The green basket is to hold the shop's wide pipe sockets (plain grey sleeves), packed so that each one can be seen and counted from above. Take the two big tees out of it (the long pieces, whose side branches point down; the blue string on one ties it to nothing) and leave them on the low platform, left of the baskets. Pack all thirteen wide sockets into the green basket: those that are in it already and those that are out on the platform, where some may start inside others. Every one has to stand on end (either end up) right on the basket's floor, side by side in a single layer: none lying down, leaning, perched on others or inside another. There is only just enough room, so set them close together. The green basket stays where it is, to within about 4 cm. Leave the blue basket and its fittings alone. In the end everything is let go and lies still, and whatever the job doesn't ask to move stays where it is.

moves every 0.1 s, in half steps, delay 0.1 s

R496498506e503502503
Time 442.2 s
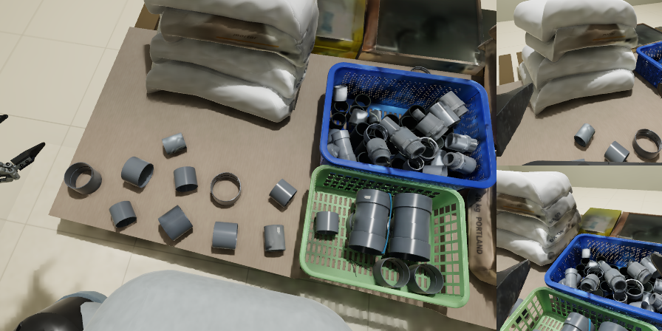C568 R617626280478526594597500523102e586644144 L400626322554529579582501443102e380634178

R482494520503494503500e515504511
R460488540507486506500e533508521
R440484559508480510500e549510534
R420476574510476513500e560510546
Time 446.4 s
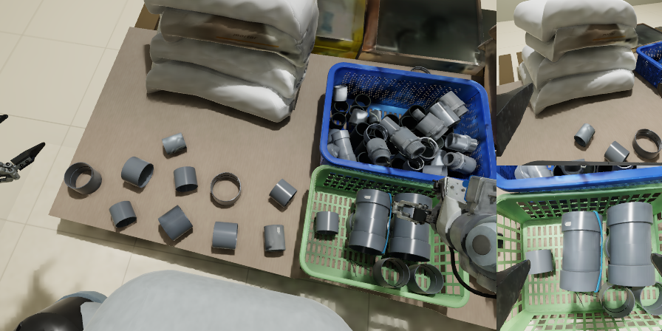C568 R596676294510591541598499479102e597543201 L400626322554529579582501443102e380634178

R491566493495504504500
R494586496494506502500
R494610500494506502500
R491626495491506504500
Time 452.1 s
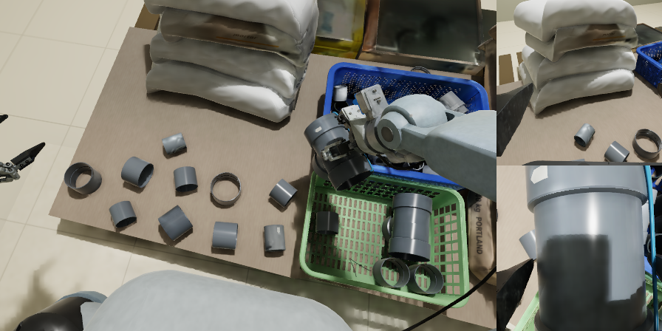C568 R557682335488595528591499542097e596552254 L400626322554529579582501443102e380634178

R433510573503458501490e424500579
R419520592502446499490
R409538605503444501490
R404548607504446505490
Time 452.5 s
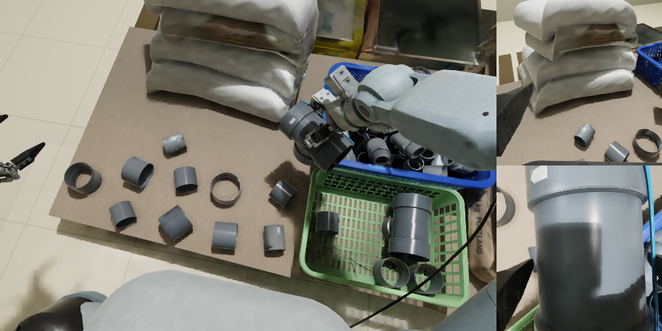C568 R541686351478595522568499574097e582558271 L400626322554529579582501443102e380634178

R412574595502450506490
R422594589504456505490
R443614567502466504490
R457622548502474504490e484634565
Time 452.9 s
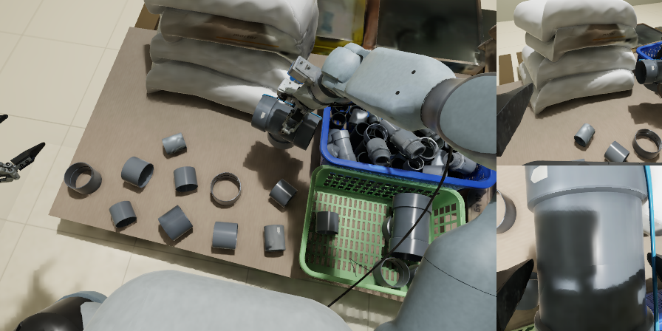C568 R526701365470594515542499591097e573573288 L400626322554529579582501443102e380634178

R477610529501488502490e506616541
R483590516
R492558512
R497540508
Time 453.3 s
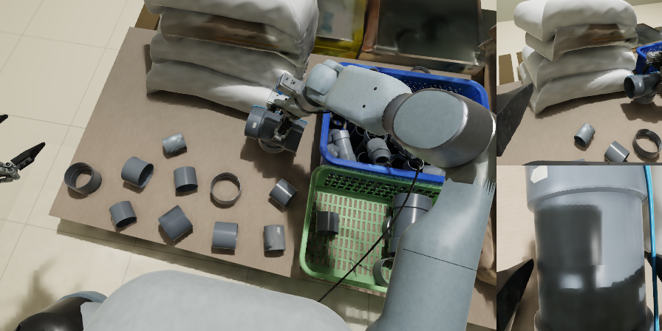C568 R522721370468594512535499594097e572593297 L400626322554529579582501443102e380634178

R498518505e516530502
R500506504e519520499
R493498505
R495498504
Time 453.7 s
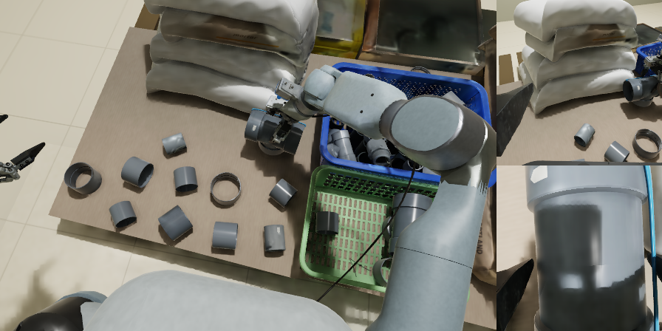C568 R522725371468594513534499594097e573598297 L400626322554529579582501443102e380634178

hold
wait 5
R503514501
R503528503
R503542501
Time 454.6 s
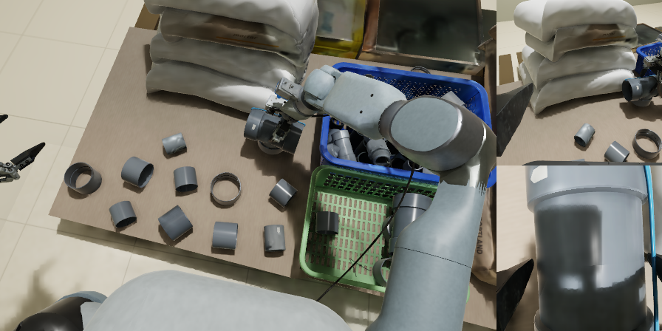C568 R522726371467594513535499594097e573600298 L400626322554529579582501443102e380634178

R500548500e508552503
R499538498e515546500
R495524498
R494508502
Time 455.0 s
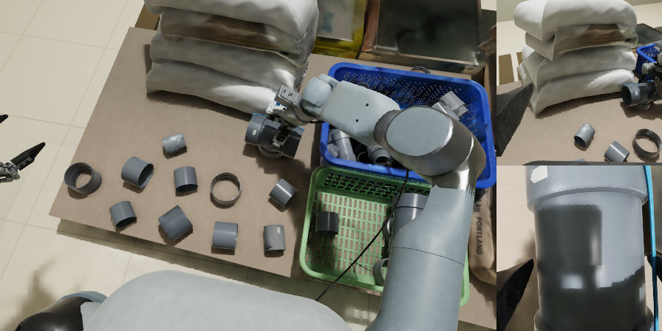C568 R522734371467594513535499594097e575607298 L400626322554529579582501443102e380634178

hold
hold
R496498500
R496500500
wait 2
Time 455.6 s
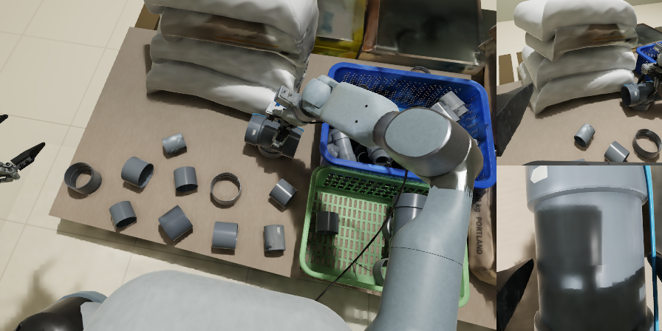C568 R522735371467594513535499594097e575608298 L400626322554529579582501443102e380634178

hold
hold
R499498498500500500514
R499498498498500501505
R500484500
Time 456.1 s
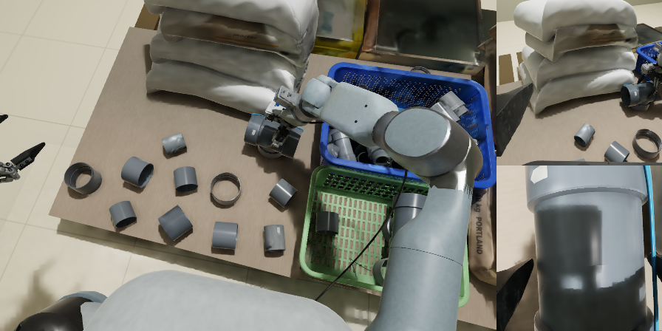C568 R522735371467594513535499594098e575608298 L400626322554529579582501443102e380634178

R503470501e522490491
R506434498e534464484
R504406494
R533398471505508507500
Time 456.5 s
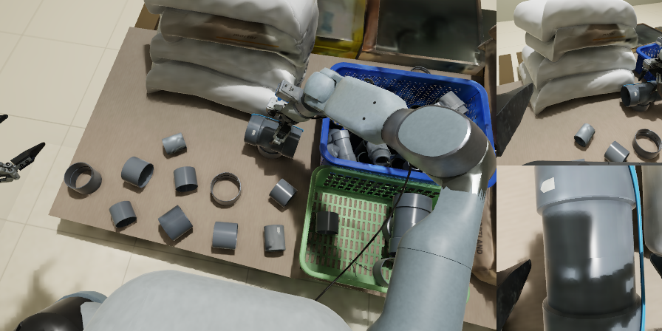C568 R523726371467594512535500594101e580604295 L400626322554529579582501443102e380634178

R561406444505516513500
R594434413511532526500
R594452403517542536500
R601474384520550537500e663504320
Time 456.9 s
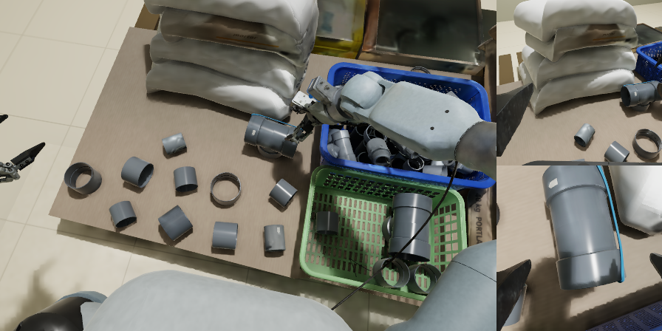C568 R537708363459587528551497586101e602592278 L400626322554529579582501443102e380634178

R595482385523554536500e632520307
R593490386520558526500
R590496389514560518500
R566494408509550511500
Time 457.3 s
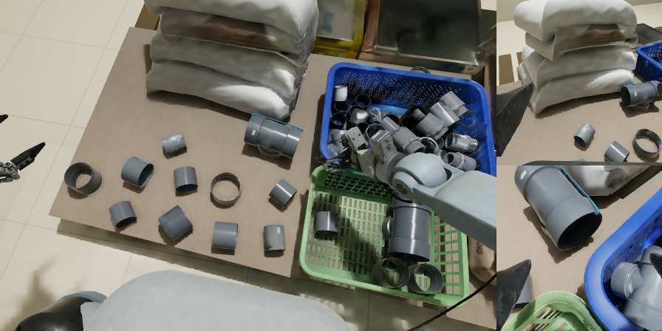C568 R561704344461571559582497557101e628597241 L400626322554529579582501443102e380634178

R553498424502542506500
R556498431496542502500
R563498428492546501500
R566498425485546500500
